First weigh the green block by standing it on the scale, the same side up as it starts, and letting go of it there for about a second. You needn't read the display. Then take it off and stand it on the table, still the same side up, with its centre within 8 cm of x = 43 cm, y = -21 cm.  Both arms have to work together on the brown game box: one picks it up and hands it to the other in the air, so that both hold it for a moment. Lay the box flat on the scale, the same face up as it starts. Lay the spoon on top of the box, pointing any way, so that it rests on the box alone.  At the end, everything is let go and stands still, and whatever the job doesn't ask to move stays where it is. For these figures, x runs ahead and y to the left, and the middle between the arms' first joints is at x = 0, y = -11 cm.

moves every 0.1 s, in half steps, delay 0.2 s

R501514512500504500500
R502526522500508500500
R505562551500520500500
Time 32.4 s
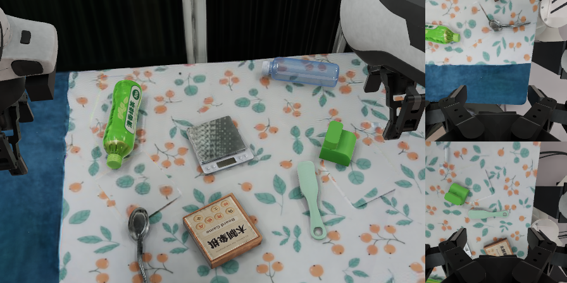C553 R559640371500600501511501401085e571556255 L431641356499600501513501401085e447558238

R511596573498530500500
R516628594494540499500
R517646606492544501500
R514654612492546501500
R511652618492548501500
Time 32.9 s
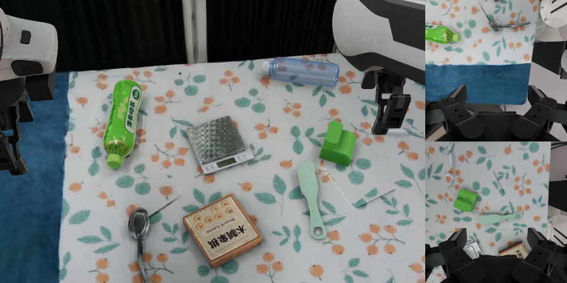C553 R560653383500600503495504400085e569552268 L431641356499600501513501401085e447558238

R507646617492550501500
R505644617494554501500
R503632601494540501500
R500620584494524501500
R499596558496512502500
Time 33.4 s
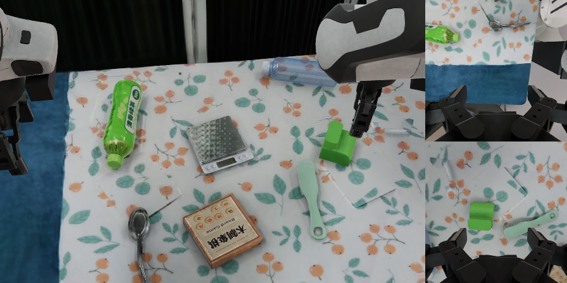C553 R563677401501600502467502406085e566550299 L431641356499600501513501401085e447558238

R498572540498508502500
R498544524498506502500
R497524514
R497512510
R495506510
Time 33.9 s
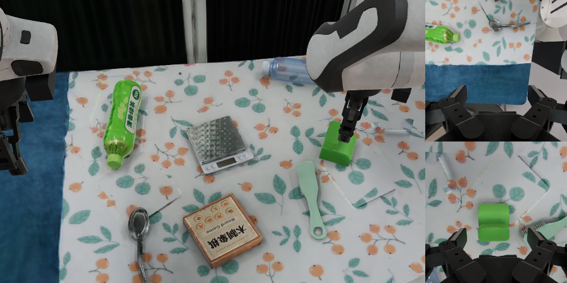C553 R564690407501600500463500407085e566553315 L431641356499600501513501401085e447558238

R495508508
R495508506
R498510504
R498508504
R500506502
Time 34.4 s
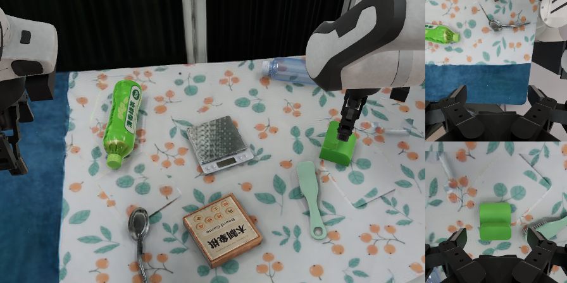C553 R563690408501600500462500408085e566554317 L431641356499600501513501401085e447558238

hold
hold
hold
hold
hold
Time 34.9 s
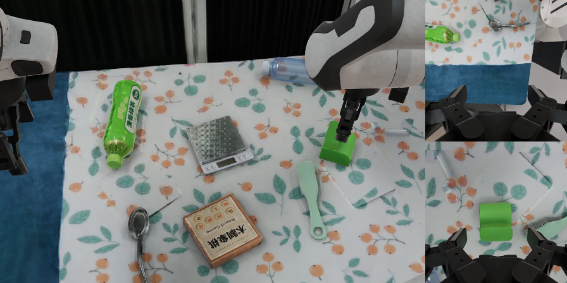C553 R563691408500600500461500408085e566555319 L431641356499600501513501401085e447558238

R498512502500498500500
R498526502
R496556504500494500500
R496584504500494500500
R498592502
R500592500
R502572500
R502550502
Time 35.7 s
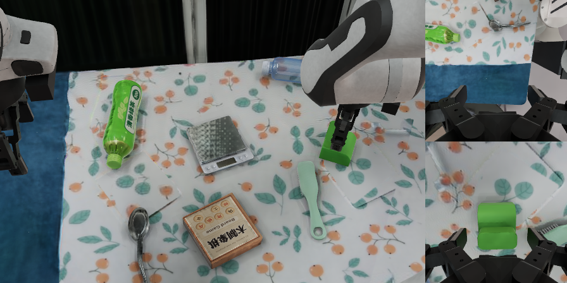C553 R562703409500600500462500408085e566558326 L431641356499600501513501401085e447558238

R504526504
R503510506
R503500506
R504498504
R504498502500494500460
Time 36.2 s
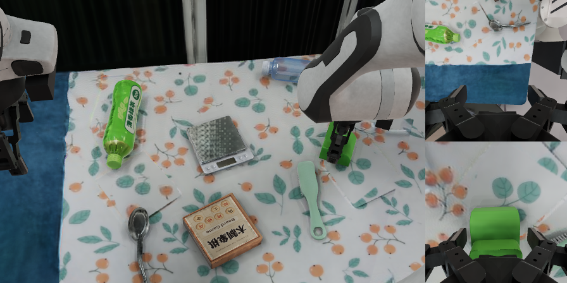C553 R562709409500600500462500408085e566561332 L431641356499600501513501401085e447558238

R504500500500494500460
R504500500500496500460
R504500500500498500460
R502500500500498500460
R502502498500500500460
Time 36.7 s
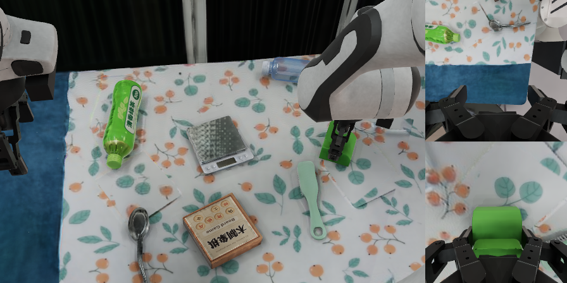C553 R562709409500600500463500407059e566561332 L431641356499600501513501401085e447558238

R502502498500500500460
R502502498500500500460
hold
R500482498
R498464500
R466430501
R434398502
R383398501
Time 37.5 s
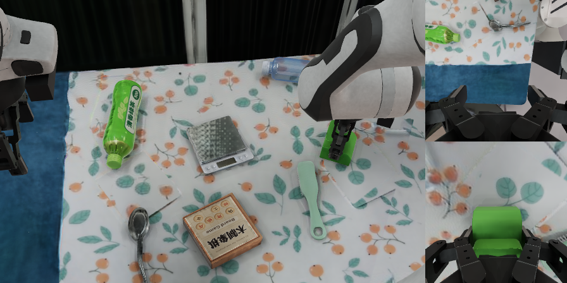C553 R562707410500600500464500407059e565560330 L431641356499600501513501401085e447558238

R345408500498504500490
R322436496498506498490
R318462496496506498490
R323480498496506498490
R331490505496506496490
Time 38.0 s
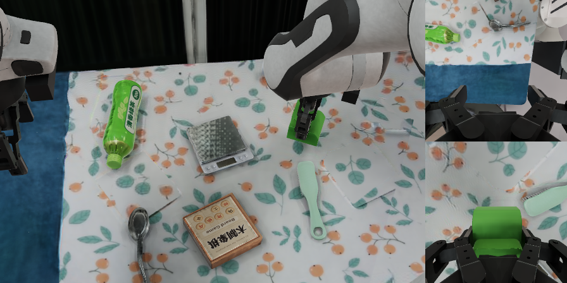C553 R536694412498600501465500407059e560558324 L431641356499600501513501401085e447558238

R344504512496506496490
R354514515499506494490
R382530515499506494490
R408544514499504494490
R447546511497504494490
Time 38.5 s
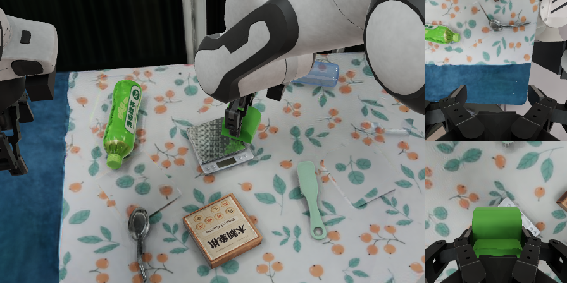C553 R504694412497600501463499407059e551561328 L431641356499600501513501401085e447558238

R475542512499504494490
R491526513501504494490
R495510512503502494490
R497498512505502494490
R497494510504502496490
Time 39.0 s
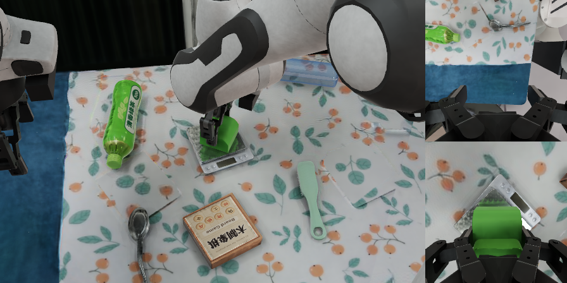C553 R500701412498600498462497407059e547565334 L431641356499600501513501401085e447558238

R497500508504502496490
R497508506502502496490
R498512504
R498514504
R497510506502502496526
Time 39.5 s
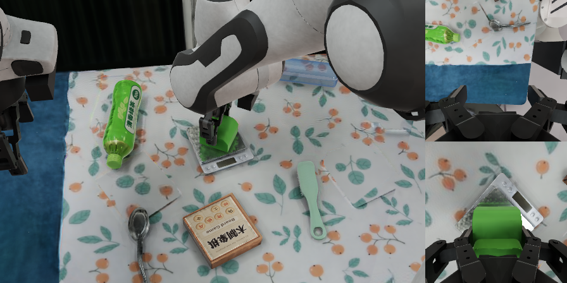C553 R500702413498600498462498407059e547566335 L431641356499600501513501401085e447558238

R497506506504502496526
R500502502504502496526
R502500498502502496519
R502498496502502496509
R502498496
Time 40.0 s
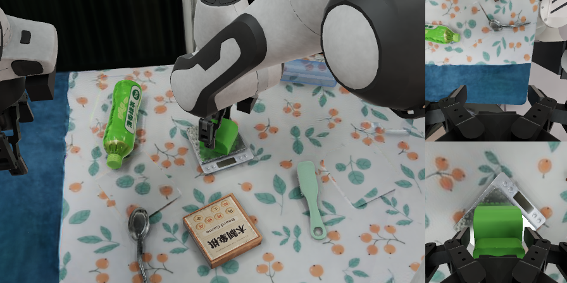C553 R500703413499600499462498408085e547567335 L431641356499600501513501401085e447558238

R502498496
R502498496
R502498496
R502498496
R500498496
R502498496
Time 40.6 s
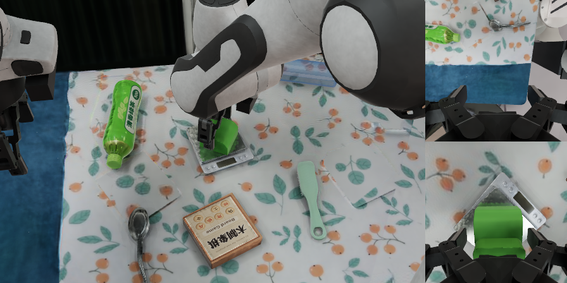C553 R499704413500600499461499408085e546567335 L431641356499600501513501401085e447558238

R502498496500500500460
R504498498500500500460
R502498498500500500460
R502498498500498500460
R500498498500498500460
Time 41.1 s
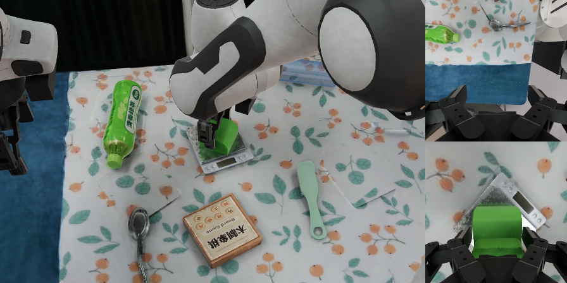C553 R500704413500600499461500408061e546567335 L431641356499600501513501401085e447558238

R500498496500498500460
R500498498500498500460
R500498498500500500460
hold
R500480498
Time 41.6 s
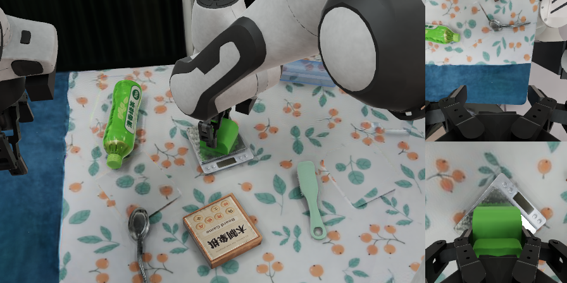C553 R500703412501600500461500408059e547566334 L431641356499600501513501401085e447558238

R502462498
R533436487500492502490
R563414472498486500490
R609426452498476500490
R642446437496468502490
R645490431496466502490
R633528432496468504490
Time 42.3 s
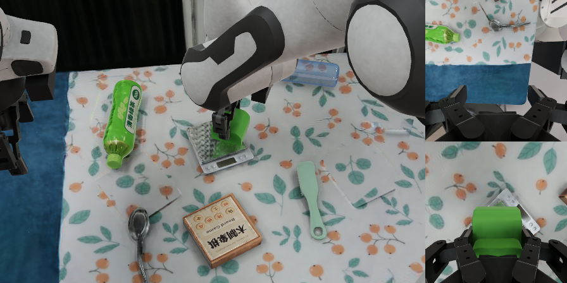C553 R511693410502600502471502404059e551560327 L431641356499600501513501401085e447558238

R589556450498478504490
R551572466497488506490
R518564484497494506490
R500554498
R495536508
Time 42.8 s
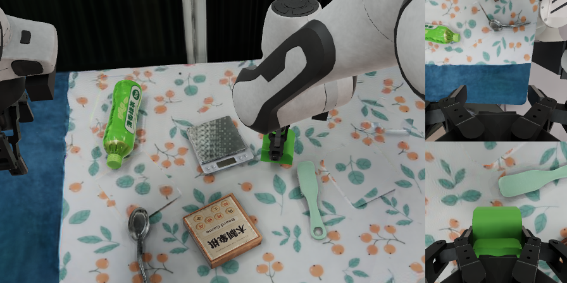C553 R530700400502600500484501401059e557557322 L431641356499600501513501401085e447558238

R495524512
R497514514
R497510514
R497510514
R497510514
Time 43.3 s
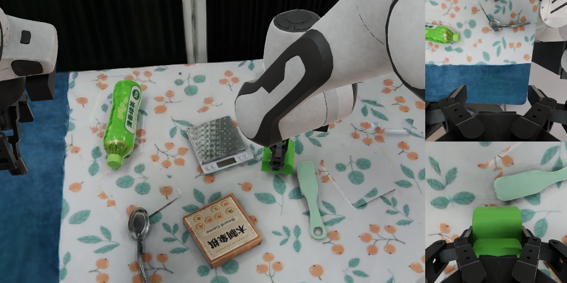C553 R529703399501600500485500401059e557558325 L431641356499600501513501401085e447558238

R497516514
R497522514
R497524512
R495522508
R495514506500502500526
R497508508500502500526
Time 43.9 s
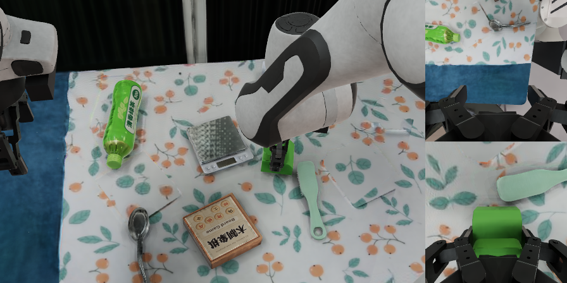C553 R529706400500600500485500401059e556559327 L431641356499600501513501401085e447558238

R498502504500502500526
R500500500500502500519
R500500500500502500509
hold
hold
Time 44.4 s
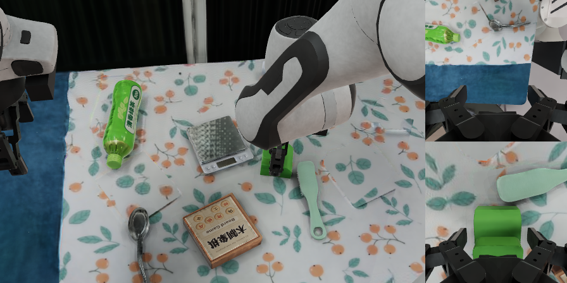C553 R529707400500600500485500401085e556560328 L431641356499600501513501401085e447558238

hold
R498484498 L508508499498486500460
R498466498 L516516497498472502460
R498420498 L535536495494438503460
R497376494 L551556495492410503460
R487360467497484508500 L563572492489388505467
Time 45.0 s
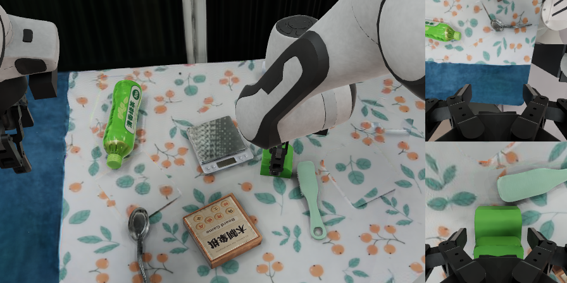C553 R529706401500600500484500401085e557558324 L433641356499600501524501403063e448557239

R475360440496470518500 L565582494487376507477
R463398400493448532500 L565584496487370507486
R462438370490432539500 L564584498489368507500
R461472352490422545460 L564584500489368505500
R458490348490416549460 L562582500489366505500
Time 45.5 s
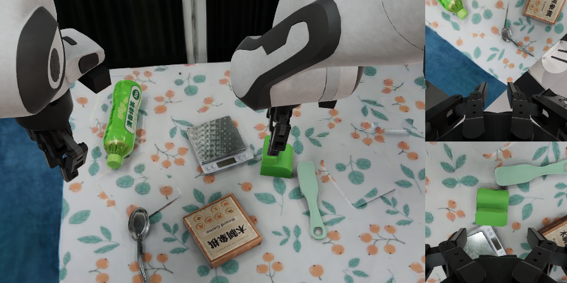C553 R524686394486599497503497400085e559552310 L445653354498600492584498446030e456556244

R458510362492424545460 L562580498489366505500
R461526378494434540460 L562580498488366505500
R474552415496456526464 L566582498488366499500
R485570444497474514474 L570586498491366493500
R491568469497488506484 L573590497493366489500
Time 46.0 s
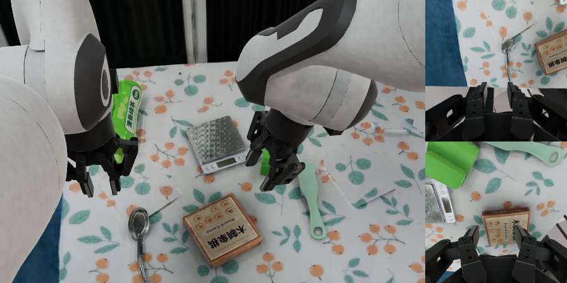C553 R516689372465592481546499411042e560550303 L458666353505599486596500527030e461554252

R495564486498494502494 L571590494493366489500
R495544491 L567588492493366489500
R495524493 L565586492493366489500
R492508497 L559580491493366489500
R490500501 L557578491493368489500
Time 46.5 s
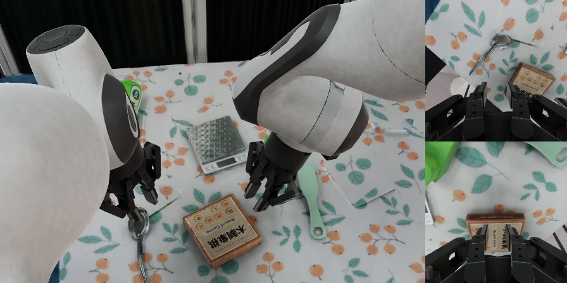C553 R517699368464591478549499413025e558552309 L472680353523597494543495590030e463553258

R490498501 L551572491493370489500
R490498501 L545568490493372489500
R492500499 L541570488493402491500e484486589
R494500499 L541576488493430493500e472484634
L531572489492460497500
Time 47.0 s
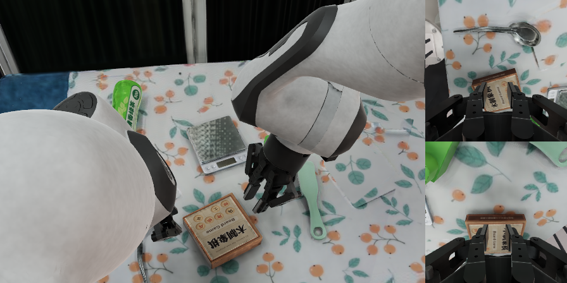C553 R516699368464591479550499414025e558552310 L483692353527595515461497592030e462552266

L525566494492478497500
L518546502492488495500
L514532505494494495500
L510520505
L506512505
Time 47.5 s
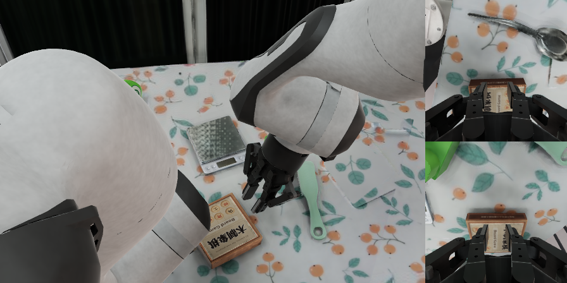C553 R515699369464591479550500414025e558552310 L486700351526595516450499587030e460551280

L504508502
L502506502
L502506500
L502504500
hold
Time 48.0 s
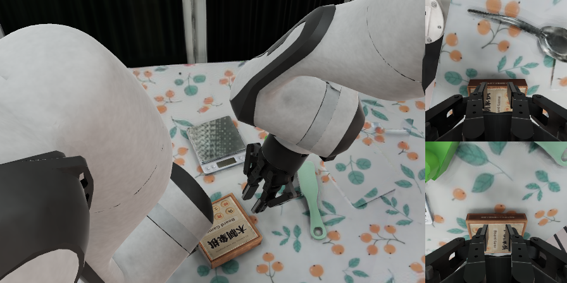C553 R515699369464591478550499414025e558552310 L486701351527595515449500586030e458551285

hold
hold
hold
hold
hold
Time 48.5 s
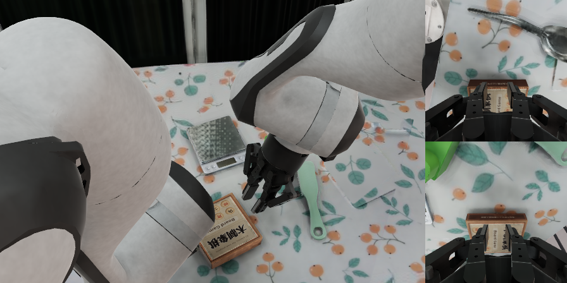C553 R515699368464591478550499414025e557552311 L487702352527595515449500586030e456551289

R498510500 L498510500
R498520502 L496522500
R498532502 L498534500
R498542504 L500544498
R499544506 L504546500
R499542508 L506544503
R499532508 L508536505
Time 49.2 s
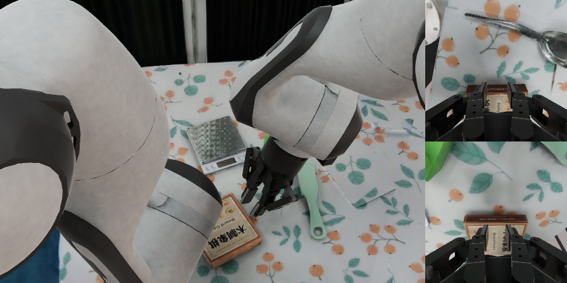C553 R515703368463590477550499414025e556554314 L485706351526595517449499586030e453553298

R497524508 L508526505
R497520506 L513514511
R495518506 L519506516
R494516503 L522500518
R492516501 L522500520
